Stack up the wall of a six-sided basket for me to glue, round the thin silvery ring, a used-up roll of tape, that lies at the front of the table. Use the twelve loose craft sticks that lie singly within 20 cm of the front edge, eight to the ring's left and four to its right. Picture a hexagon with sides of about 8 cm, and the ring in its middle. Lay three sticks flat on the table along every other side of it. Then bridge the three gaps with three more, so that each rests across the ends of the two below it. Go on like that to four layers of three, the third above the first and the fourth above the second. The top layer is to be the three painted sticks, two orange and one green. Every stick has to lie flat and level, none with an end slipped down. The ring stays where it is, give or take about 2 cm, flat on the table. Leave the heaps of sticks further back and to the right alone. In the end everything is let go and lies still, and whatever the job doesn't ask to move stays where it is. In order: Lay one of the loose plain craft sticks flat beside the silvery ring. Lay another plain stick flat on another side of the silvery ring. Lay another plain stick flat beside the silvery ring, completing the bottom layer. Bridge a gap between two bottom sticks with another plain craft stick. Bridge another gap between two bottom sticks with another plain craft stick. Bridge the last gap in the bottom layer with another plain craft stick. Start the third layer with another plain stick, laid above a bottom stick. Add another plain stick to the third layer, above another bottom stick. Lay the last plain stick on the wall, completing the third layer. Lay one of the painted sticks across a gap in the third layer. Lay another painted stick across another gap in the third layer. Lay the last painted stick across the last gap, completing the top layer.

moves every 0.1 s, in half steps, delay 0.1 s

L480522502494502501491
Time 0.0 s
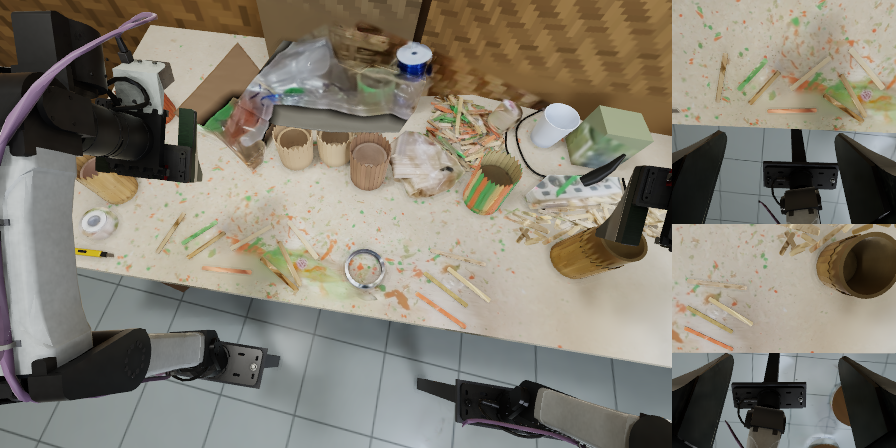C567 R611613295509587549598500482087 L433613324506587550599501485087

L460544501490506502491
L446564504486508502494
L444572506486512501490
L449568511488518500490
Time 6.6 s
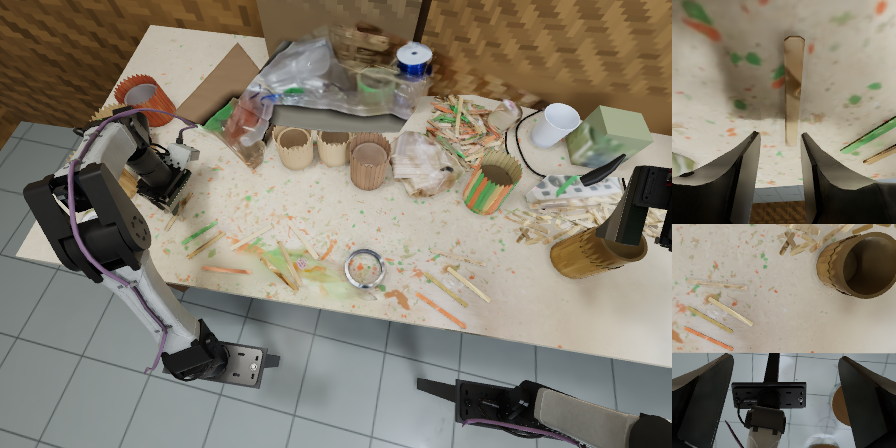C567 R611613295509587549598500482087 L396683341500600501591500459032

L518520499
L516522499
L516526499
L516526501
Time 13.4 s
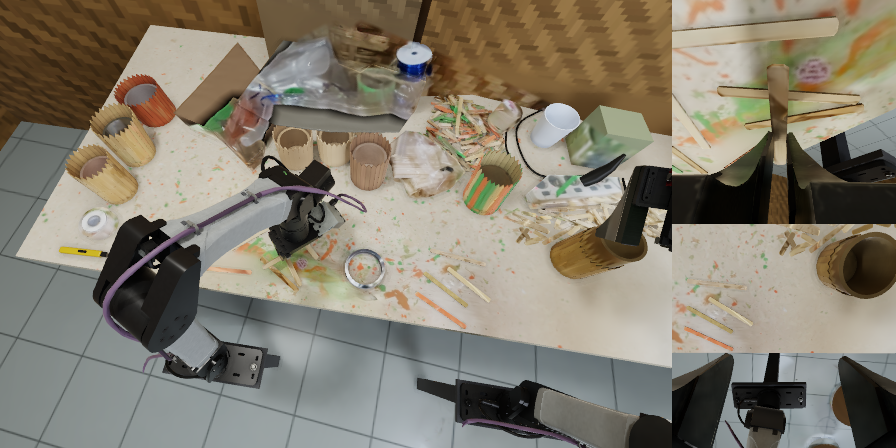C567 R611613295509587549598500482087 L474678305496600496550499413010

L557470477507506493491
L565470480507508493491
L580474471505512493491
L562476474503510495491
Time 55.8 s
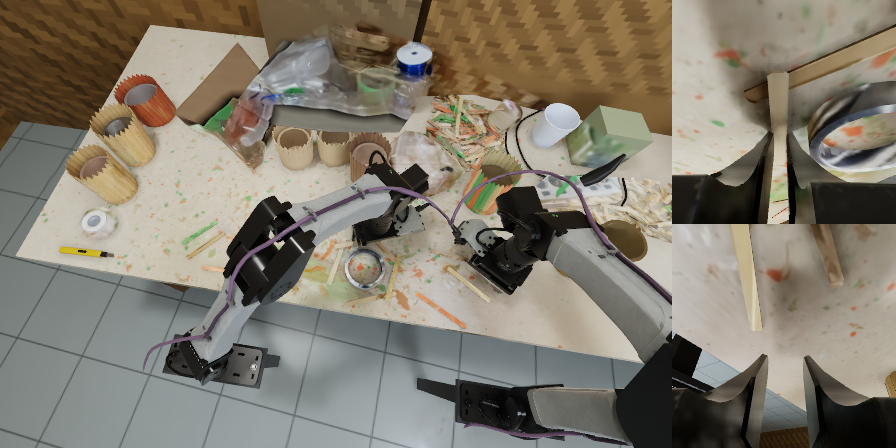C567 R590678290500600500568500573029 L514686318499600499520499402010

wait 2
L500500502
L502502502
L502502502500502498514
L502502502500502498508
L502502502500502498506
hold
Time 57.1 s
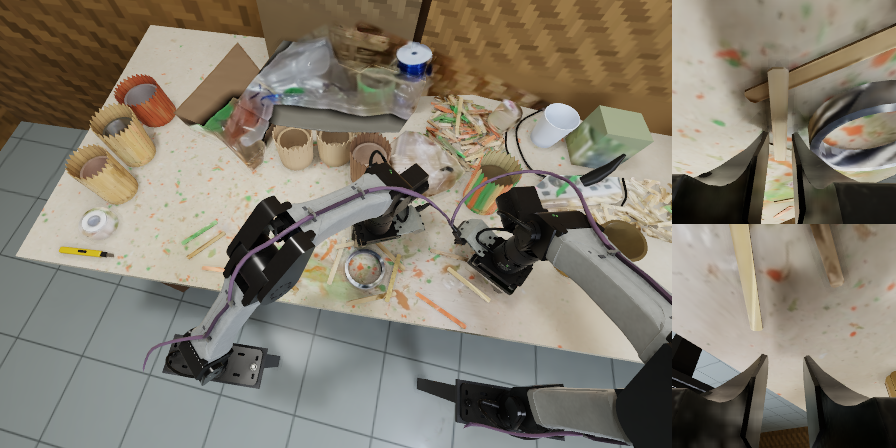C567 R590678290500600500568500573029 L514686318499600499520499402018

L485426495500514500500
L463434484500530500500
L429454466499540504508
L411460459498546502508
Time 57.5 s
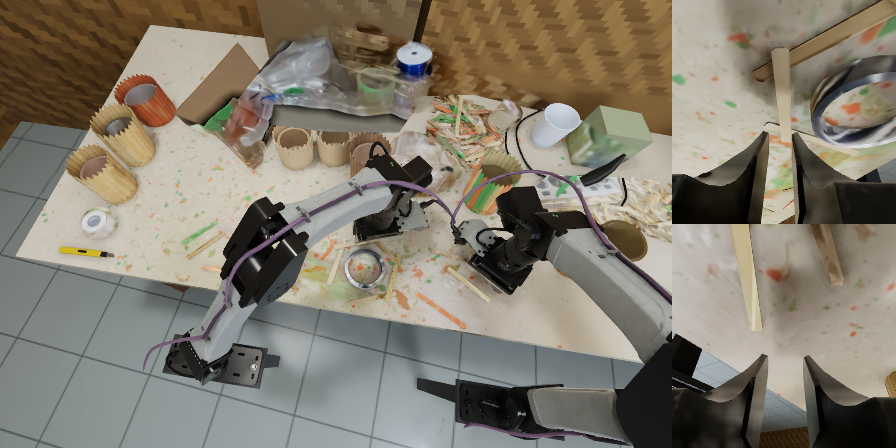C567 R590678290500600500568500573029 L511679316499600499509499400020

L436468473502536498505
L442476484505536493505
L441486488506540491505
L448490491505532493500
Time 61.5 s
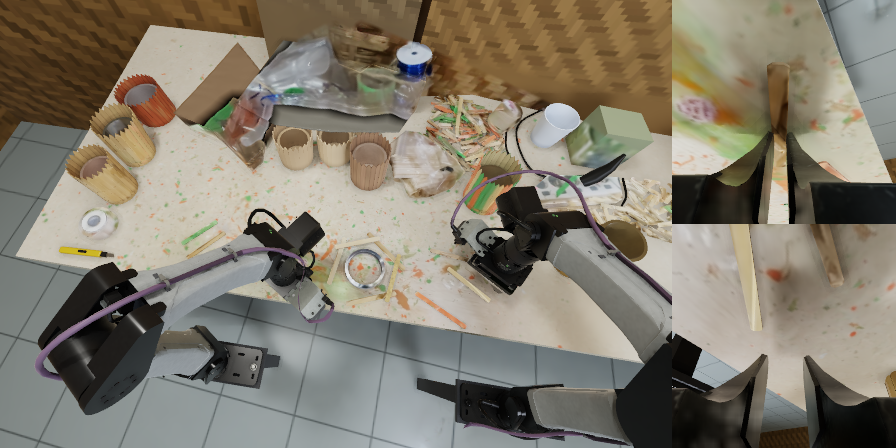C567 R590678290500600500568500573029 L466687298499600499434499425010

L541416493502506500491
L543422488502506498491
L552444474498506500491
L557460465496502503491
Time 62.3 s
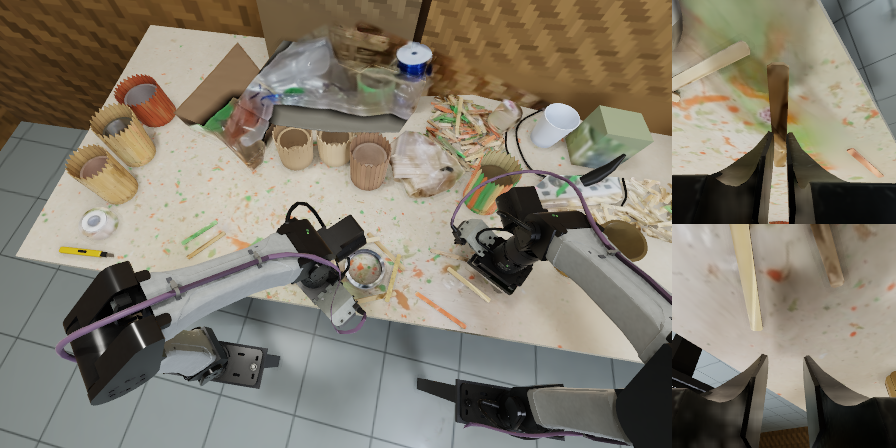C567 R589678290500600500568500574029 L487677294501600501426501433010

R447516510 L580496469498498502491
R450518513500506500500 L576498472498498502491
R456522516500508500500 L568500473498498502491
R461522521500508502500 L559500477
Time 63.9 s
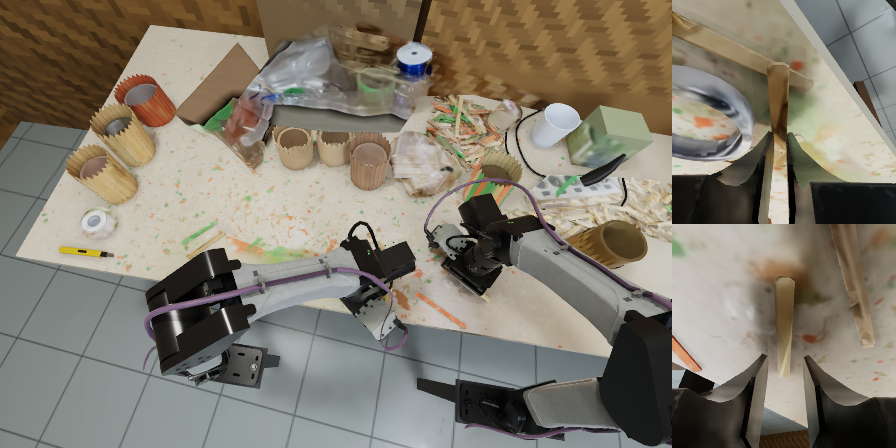C567 R579686291500600500568500574029 L504685290500600500424500435010

R493520507 L502506489
R493520505 L502506487
R493520505 L500504490
R494516503 L499504492
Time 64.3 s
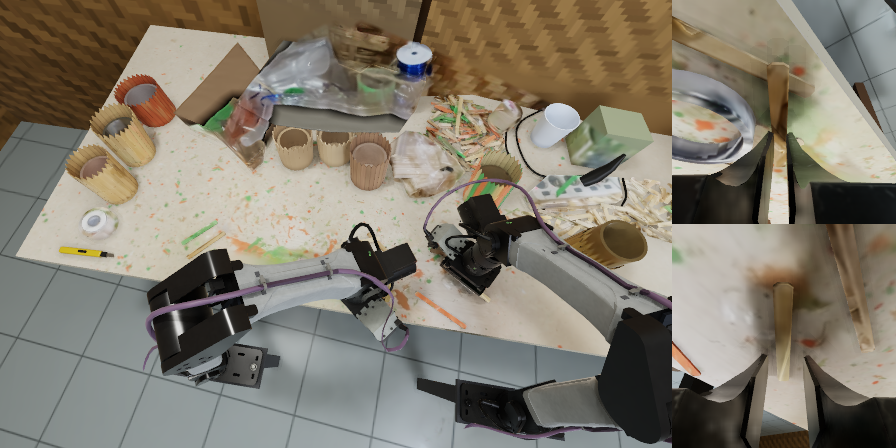C567 R578687291500600500568500573029 L505685289500600500425500434010

R496508503 L500502498
R498504502
R498504502
R498504502
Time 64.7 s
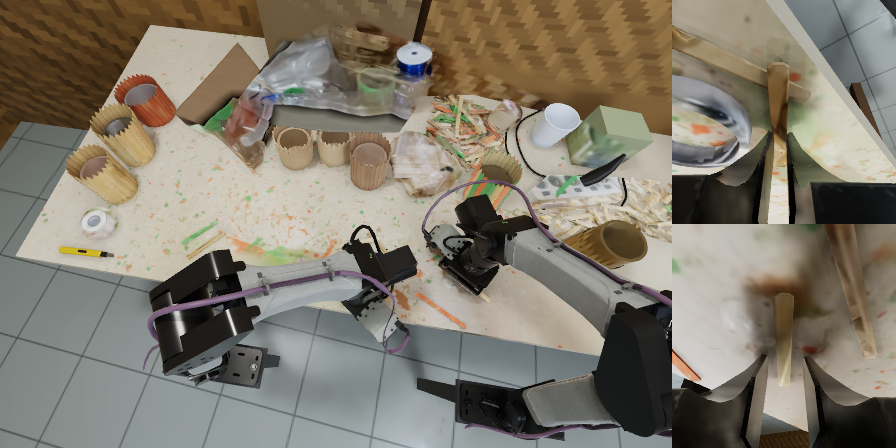C567 R578688291500600499568500573029 L504686289499600500426499433010

R498504500
R498504498
R500504500
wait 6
R500504500 L502500500
R500506500 L502504500
R500506500498500500470 L500504500500502500514
R500506500498500500470 L500504500500502500509
R500506498498500502485 L500504500500502500507
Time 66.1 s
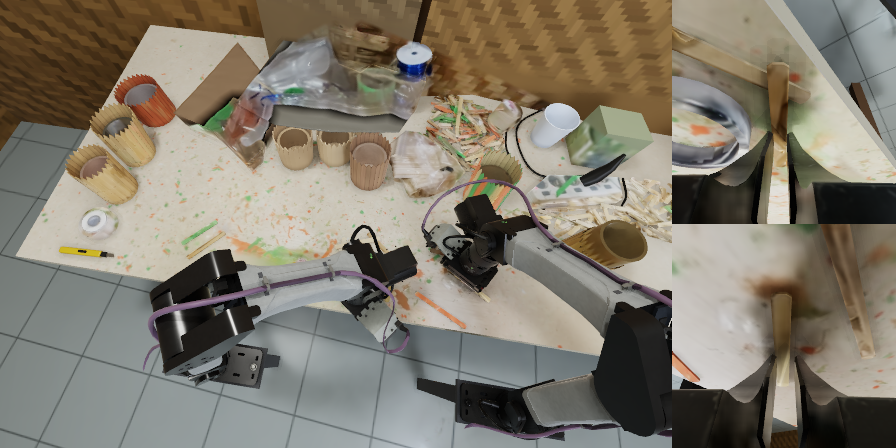C567 R578688292501600500568499573010 L504686289499600500426499433020

R499506496498500502491
R499506496498500502491
R499506496498500502491
R499506496
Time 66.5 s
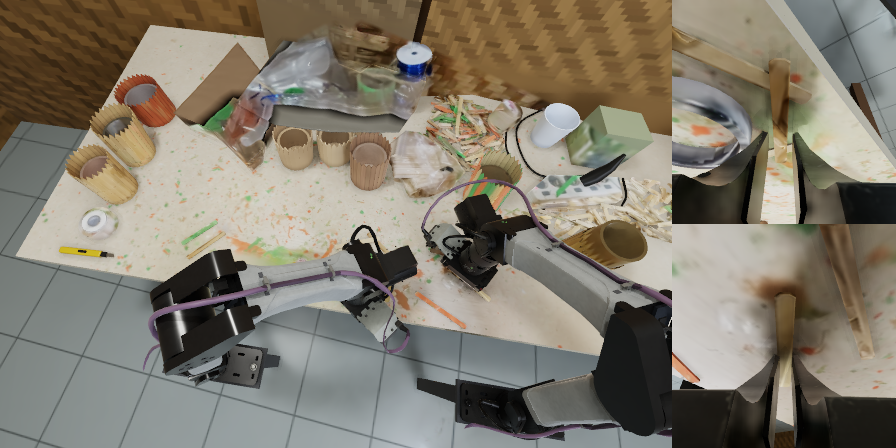C567 R578688292501600500568499573010 L505686289500600500426500433019

R499482496 L500468498
R499458496 L498432498
R488434502 L481422506500486500500
R479408508498502502491 L463420511502470498500
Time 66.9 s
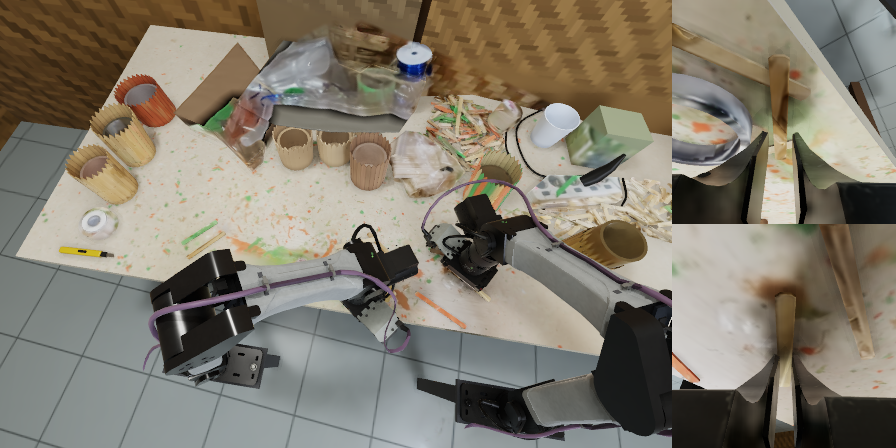C567 R578687292501600500568499573010 L505683289499600500426499433019

R465414510 L432436516500456500507
R458430504496504501491 L411450524500448500507
R467454488492504501491 L416466519498456502505
R468468490492506499491 L409478514499456504505
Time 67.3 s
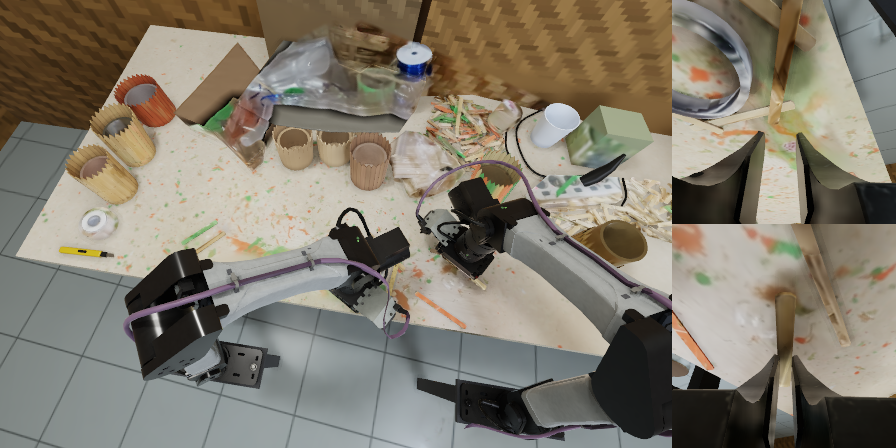C567 R571678297500600503568498573010 L497677293501600500440501420025

R466474494492508499491 L409480514498454502505
R469474497494506501491 L419480515500460500500
R464472502496506501491 L420476517502458500500
R462472503496506501491 L418478517502456500500
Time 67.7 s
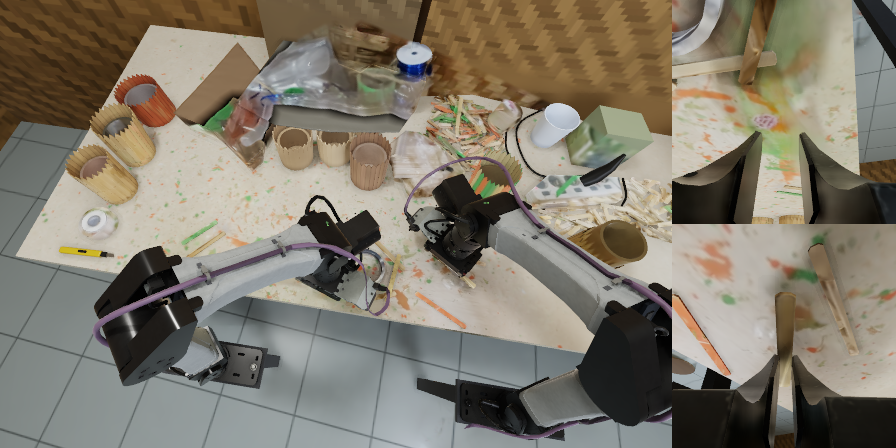C567 R566679298500600502569498572010 L486677296500600500455499411030

R468472502494506501491 L427480513500462500500
R466474502494506501491 L422482516500458500500
R464474502494506499491 L418482517500458500500
R468474502494506501491 L425482512500462500500
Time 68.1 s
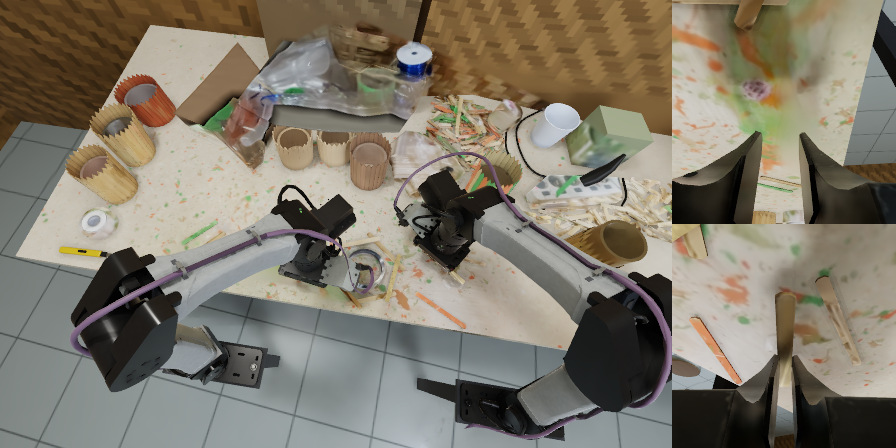C567 R560679301500600502571499571010 L475677301499600499473499404030

R465472500496504501491 L423482512502460500500
R465472500494506501491 L421482510502458500500
R469472499494504501491 L428484507500462500500
R466472502494504499491 L425482512500460500500
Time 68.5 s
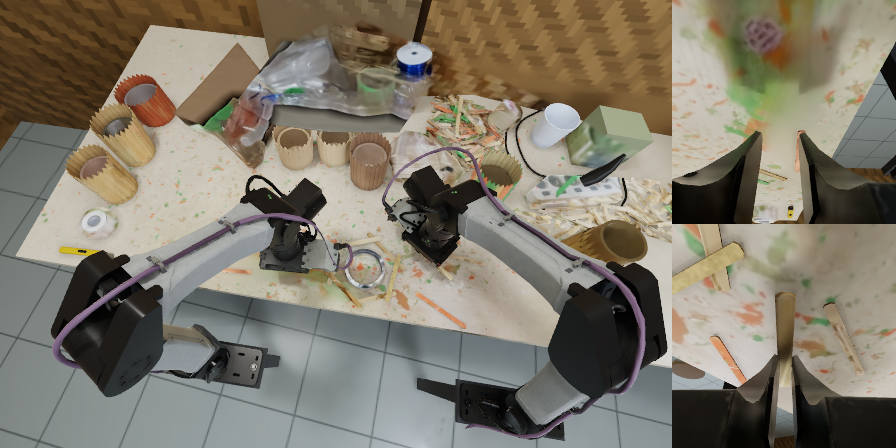C567 R553679304500600502571498570010 L463677305500600499493499400030

R464472501494506499491 L421484512500460500500
R469472499494506499491 L428484507500464500500
R467474500494506499491 L424484506500462500500
R467472498494506499491 L422482508500460500500
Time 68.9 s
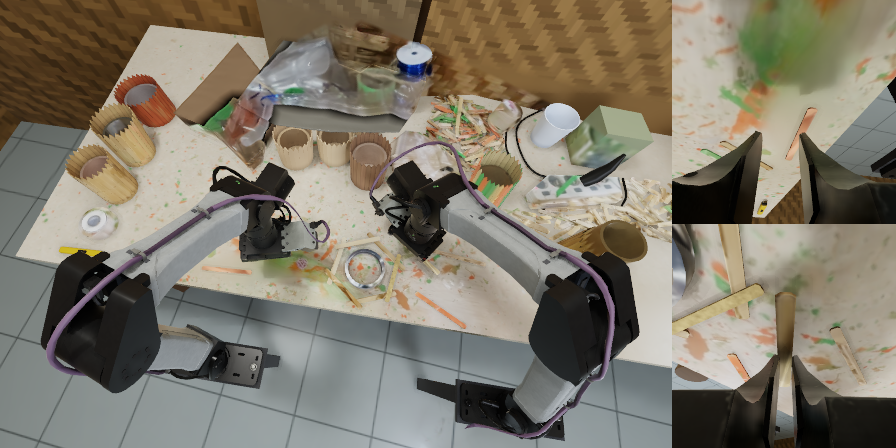C567 R547679306500600502572499569010 L453677309500600499511499401030

R471472499494504499491 L432482504500466500500
R469472497494504499491 L428482507500464500500
R467472500494504499491 L426482509500462500500
R473474499494504499491 L435482510500466500500
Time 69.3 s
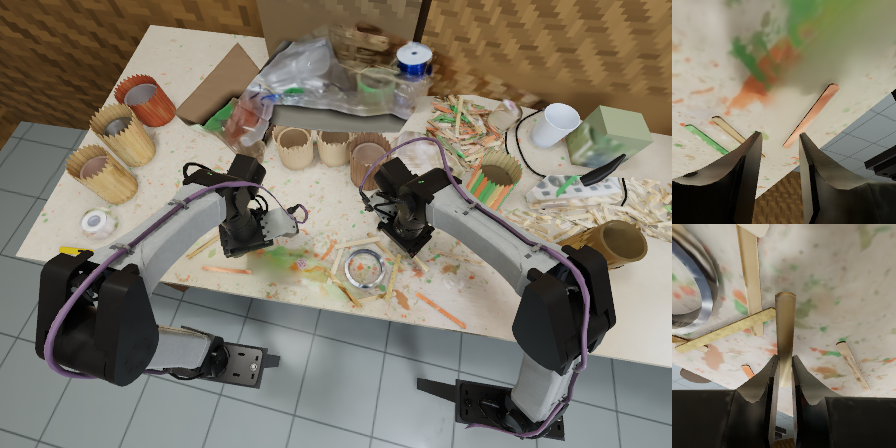C567 R541679309500600502573499568010 L441677311500600499530499405030

R471476497494504499491 L434488516500464500500
R469478497494506499491 L431494523500464500500
R473478497494504499491 L439496521500468500500
R471484497494504499491 L437504524504466499500
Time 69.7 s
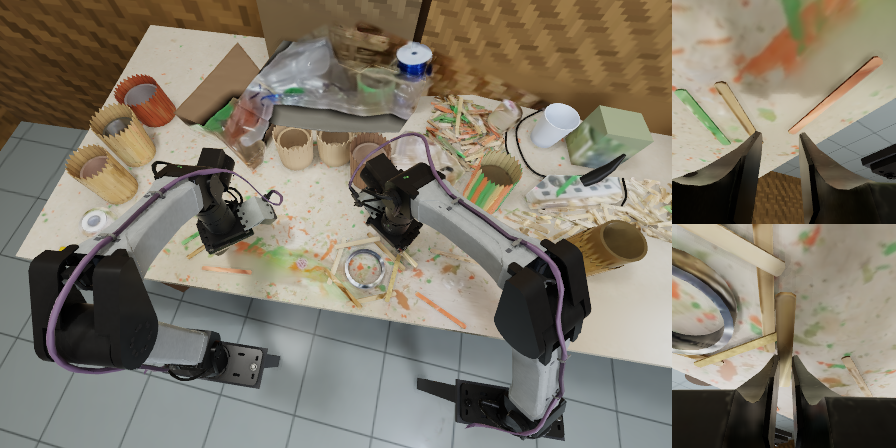C567 R535680312499600503574499567010 L430678313500600497548497412030

R477486494493504497491 L444506528506468499500
R475486496493504497491 L443510533508468501500
R482484493493504497491 L455504533508474501500
R494490491494502499491 L475508529510482500500
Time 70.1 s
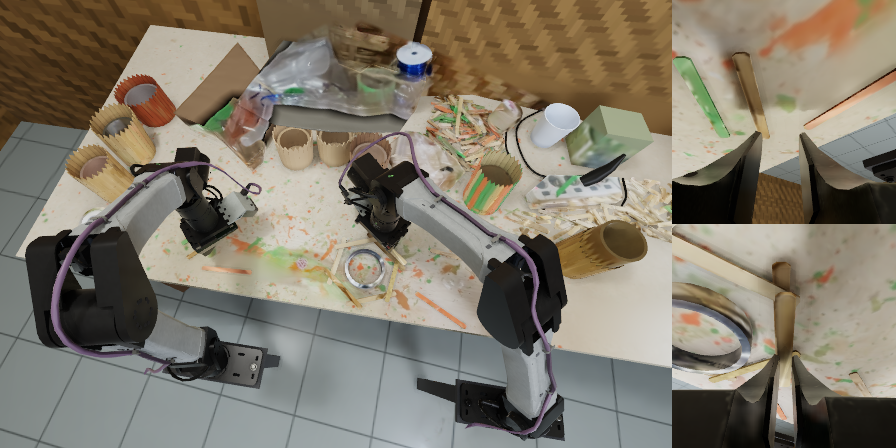C567 R530682313500600502575499566010 L422682314500600495559496419030

R504494487494502499491 L487510527510488500500
R508498486494502499491 L492514522508490501500
R508504488494502499491 L492516514506492501500
R506508489 L493516507504492501500
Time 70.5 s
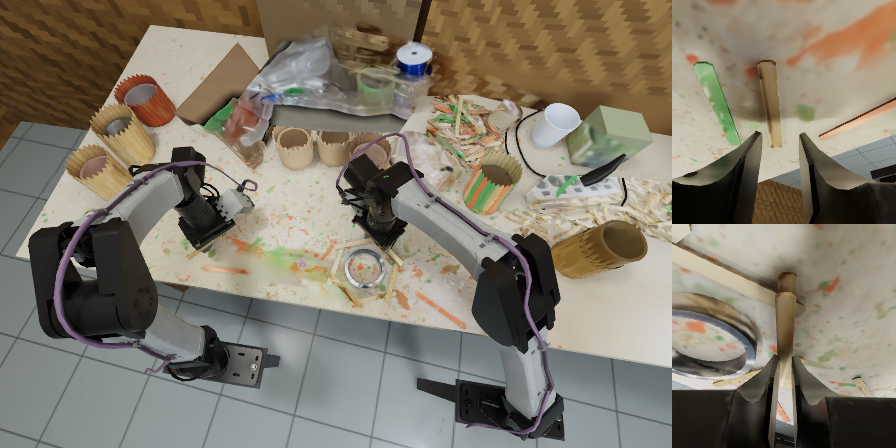C567 R530683312500600501575499566010 L421684317500600498560499420030

R503508493 L492516501502492500500
R503508495 L494518499502492500500
R501506496 L493518497502492500500
R501504496 L493514497502492500500
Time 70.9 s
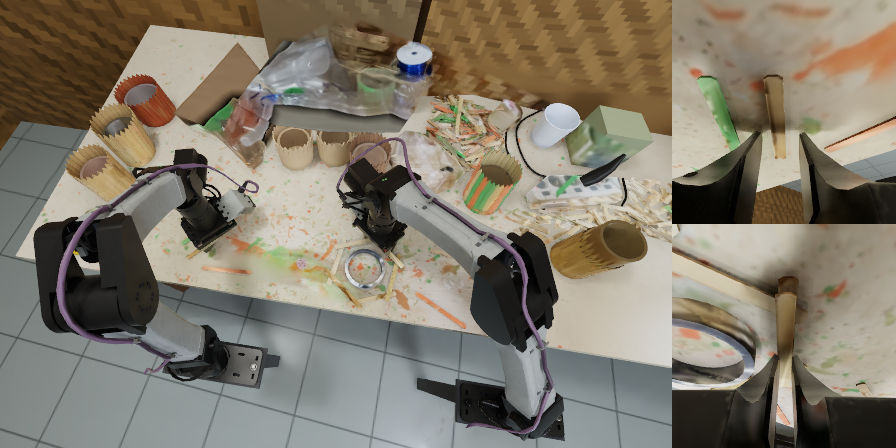C567 R530686312501600500575499566010 L421687317500600499560499420030

R501498496 L494508499502492500500
R501494496 L494502499502492500500
R501492496 L494502499502492500500
R503492495 L494502499502492500500
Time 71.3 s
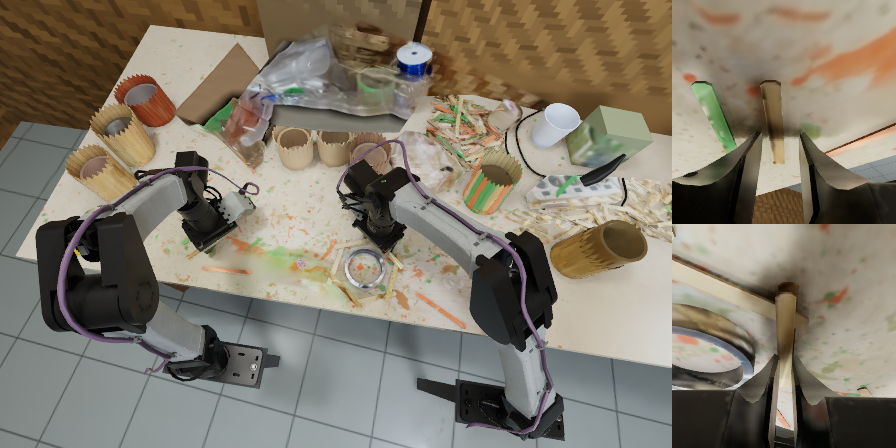C567 R530687312501600500575499566010 L421688317500600499560499420030

R503492495 L494502499502492500500
R501492496 L494502499502492500500
R501492496 L494502499
R501492494 L494502499
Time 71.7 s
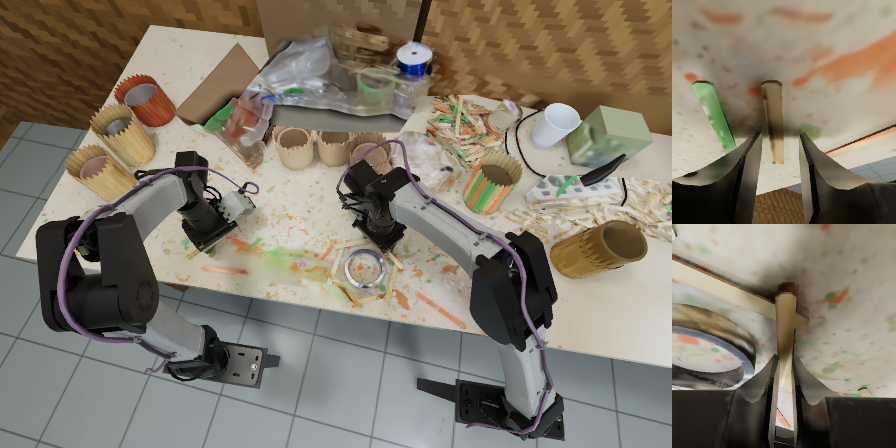C567 R530687312501600500575499566010 L421688317500600499561499421030

R501492496 L494502499
R501494496 L494502499
R501494496 L494502499
R501494496 L494502499
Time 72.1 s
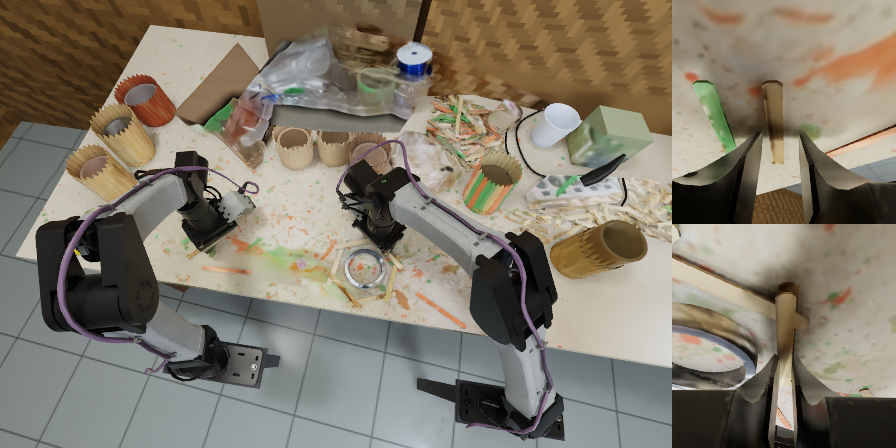C567 R530687312500600500575500566010 L421688317500600499562499421030

R503494495 L494502499
R504494497 L494502499
R504494497 L494502499
R504494499 L494502499
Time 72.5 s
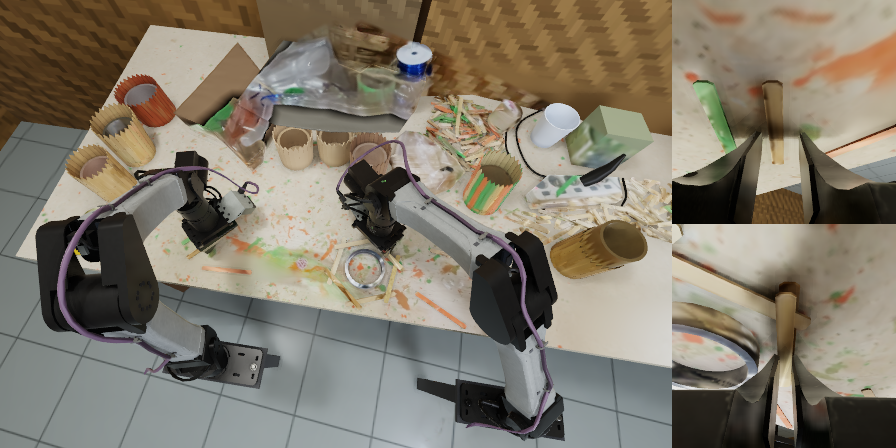C567 R530687311500600499575501566010 L421688317500600499562499421030

R502494500 L494502499
R502494500 L494502499
R500494502 L494502499
R501496504 L494502499
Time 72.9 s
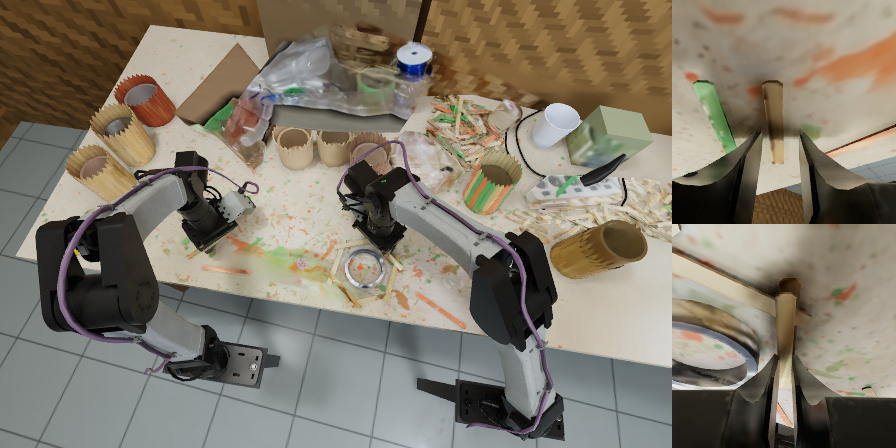C567 R530687311500600498575501566010 L421688317500600499562499421030

R500496502 L494502499
R501496504 L494504499
R501496504 L494504499
R501496504502500500514 L494504499500496500471
R500496502502500500508 L493504497500496500471
R500496502502500500505 L494504499500498500485
R500496502 L496504499500498500491
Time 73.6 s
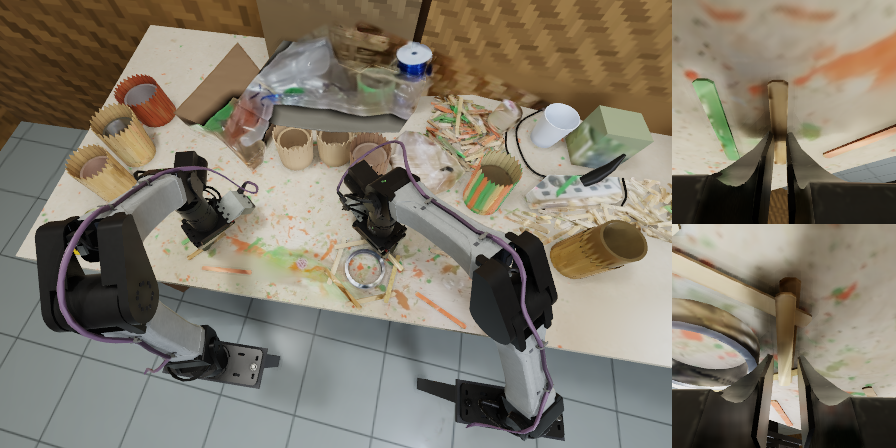C567 R530687311500600498575501566018 L421688317500600499562499422010

R500496502 L495504497500498500491
R500496502 L495504497500498500491
R498496502 L495504497
R500466502 L495480497
R498436502 L495456497
R509430504502492502500 L516436497500492500491
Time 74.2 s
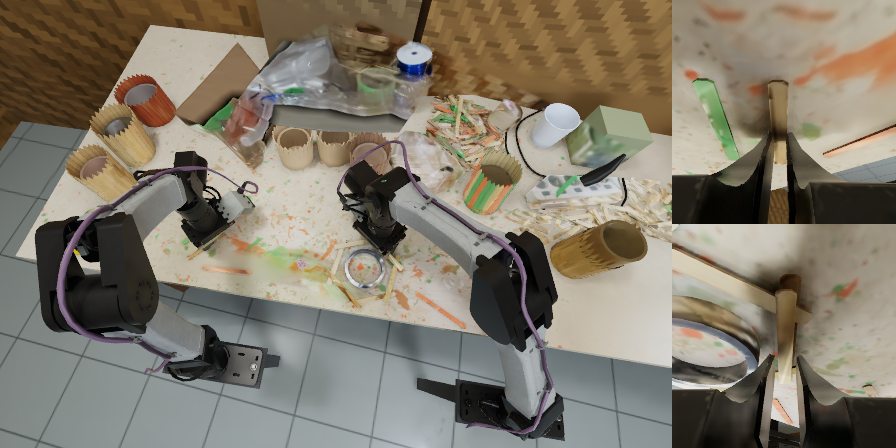C567 R530684311501600497575501566017 L421687317500600499563499422010

R519436503504486501500 L536414496500486500491
R526460495500484500500 L542414496502486502491
R538482497498480498508 L565428488502484500491
R550498497497480496508 L578446480500482500491
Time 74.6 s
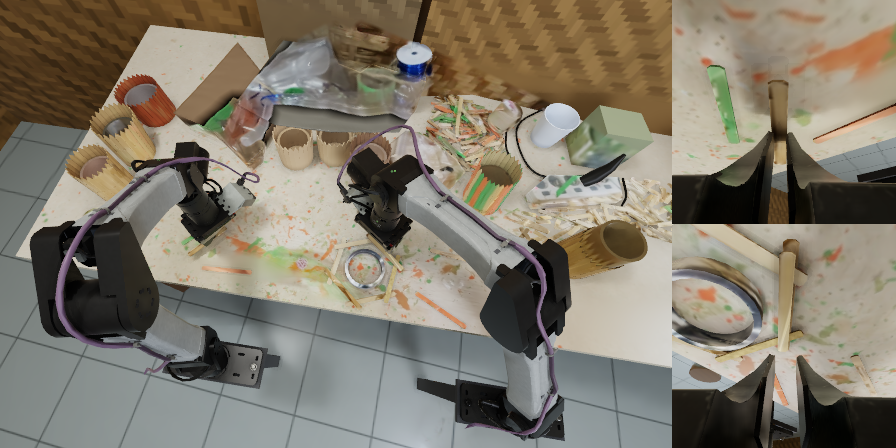C567 R531675311498600501572501569019 L426680318500600500567500426010

R556506496497478496505 L587456476498480500491
R555506498498476498505 L592460479500478500491
R550504505502474500505 L592460483502474500491
R547506510504474501500 L589460488504474499491
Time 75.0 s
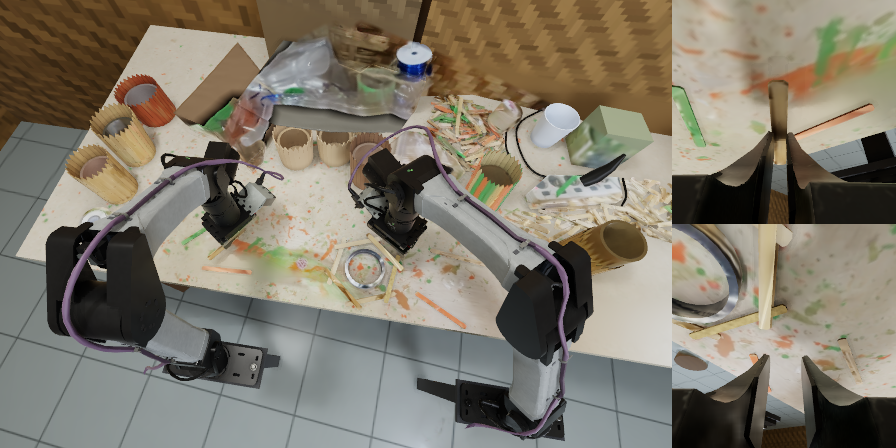C567 R541674308501600497567502574029 L440679315500600498572498431010

R545508512505474503500 L591462488504474499491
R544510516507474503500 L593466485502474500491
R542510519507474503500 L591470484502474500491
R542510519507474503500 L591474484500474500491
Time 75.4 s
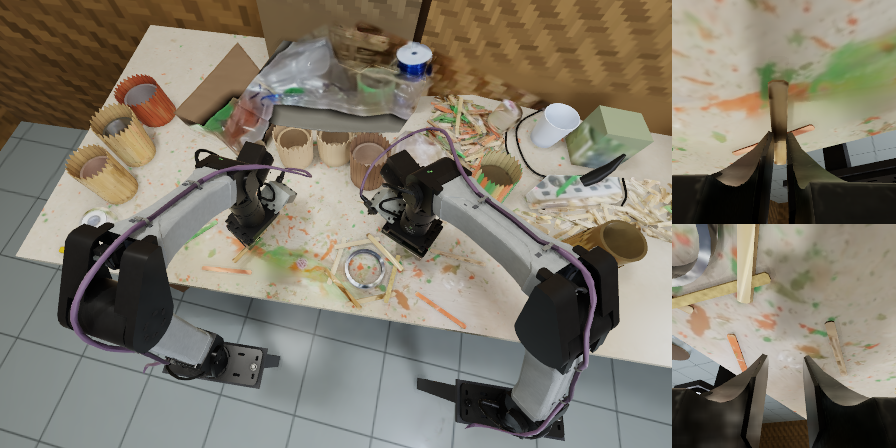C567 R549674307501600496560503580029 L454677314501600501578500437010

R542510521507474505500 L591478484498472500491
R542510519509474503500 L591480484496474501491
R544510518509474503500 L591480484496474503491
R542510519507472503500 L592480481496474503491
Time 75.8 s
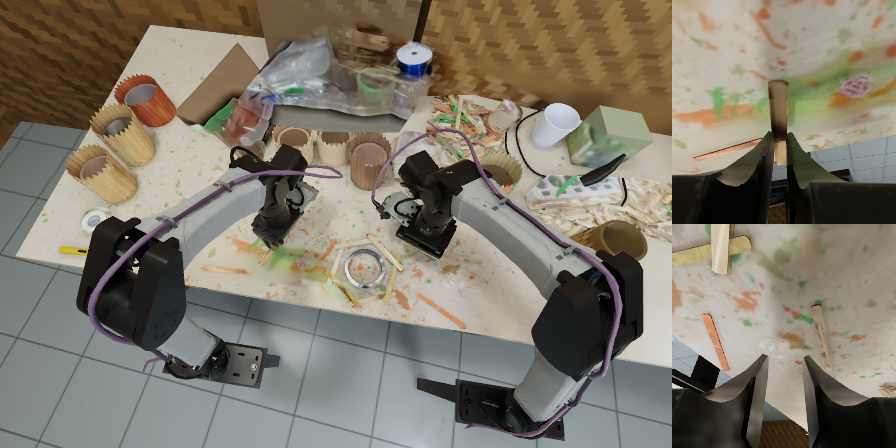C567 R556674307501600496552503585029 L468677313501600501584500446010

R544510518507474503500 L588480480496474503491
R546516518507474503500 L588482480496474503491
R546522516507472503500 L588484480496474503491
R544524516507472503500 L588488480496476503491
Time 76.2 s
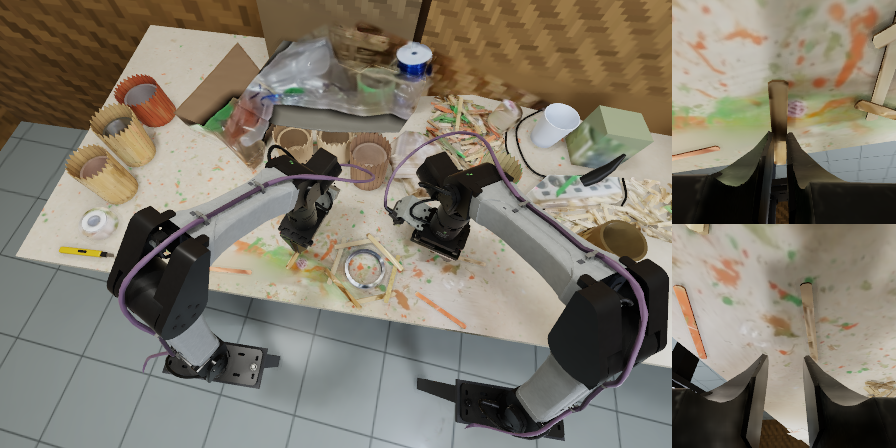C567 R564674306501600496544504590029 L483677311501600501589500454010

R542532519509472503500 L587492478496476503491
R540536521509474503500 L582494479496478503491
R535536522509476503500 L572494481498480502491
R529532523509478503500 L560494481498482502491
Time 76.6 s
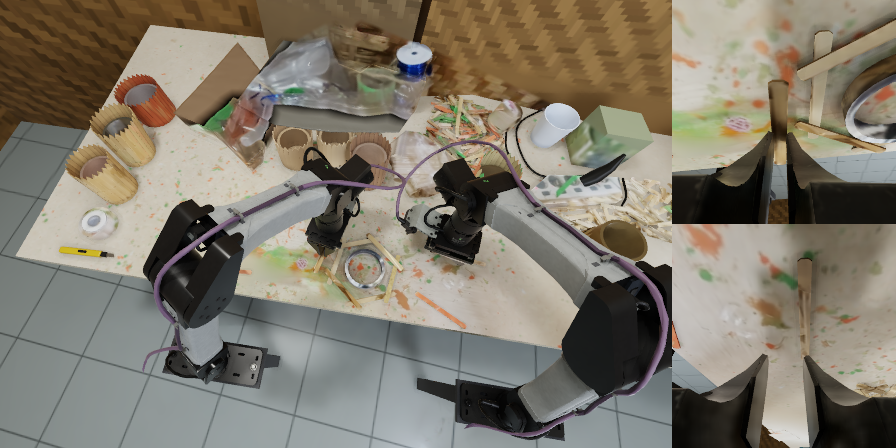C567 R571678305501600495536504593029 L496680310501600501593499463010

R516536523509482503500 L536500485498488502491
R506538523509488503500 L520504488498492502491
R500538522509490503500 L509508492
R500538522508492501500 L509508494
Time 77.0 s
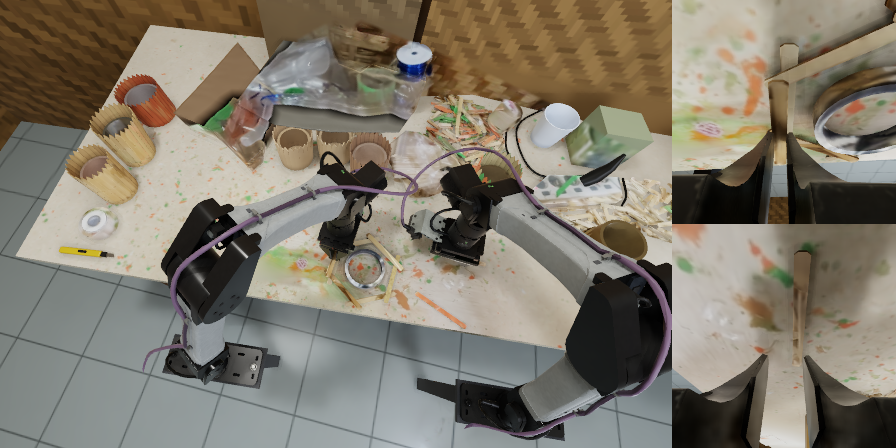C567 R573681306500600496531503595029 L500681308500600500595500468010

R500538520506494501500 L509512494
R499538518504494501500 L507516493
R501540516504496499500 L504518491
R500544512 L504518491
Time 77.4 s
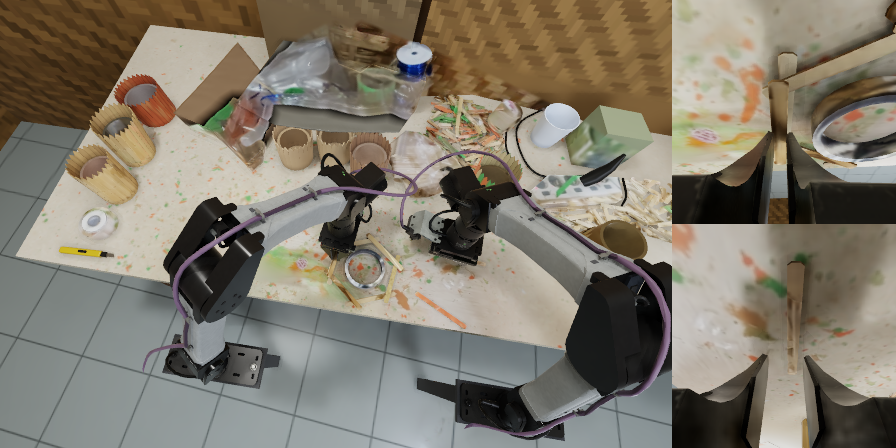C567 R573683307499600499530501595029 L500684309500600500595500469010

R502542512 L505512493
R502538512 L507506493
R502534512 L507502493
R502534510 L505500493
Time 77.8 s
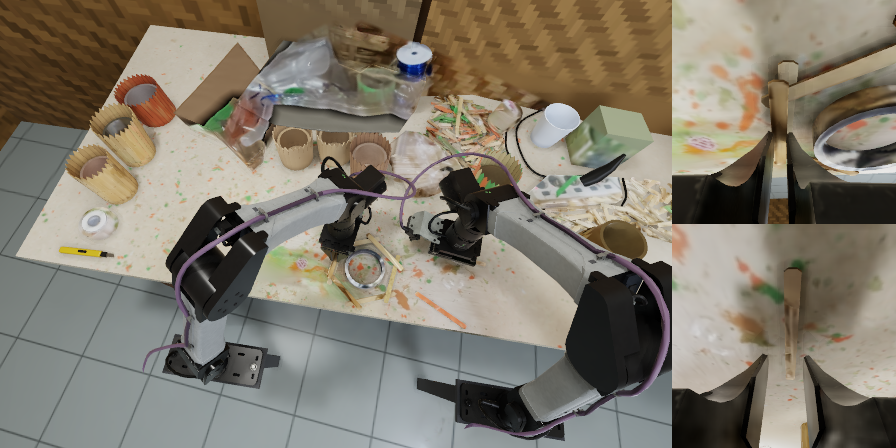C567 R573684308499600500530500595029 L500685309500600500595500469010

R503534508 L504500491
R503530506 L504500491
R503520504 L504500491
R503508506 L503500493
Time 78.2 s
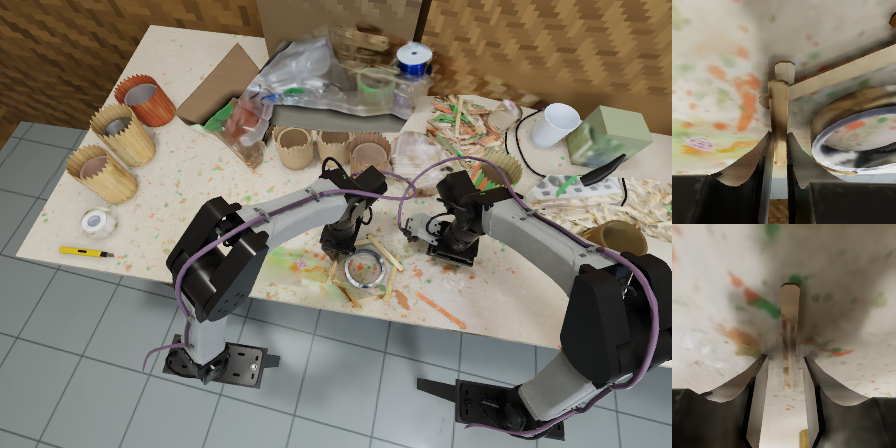C567 R573688308500600499530501596029 L501685308500600500595500468010

R503506504
R503504506
R503504504 L498496500
R503504504 L498496498
R503506506
R503506504
R503506504
R503506504
R503506504
R503504504
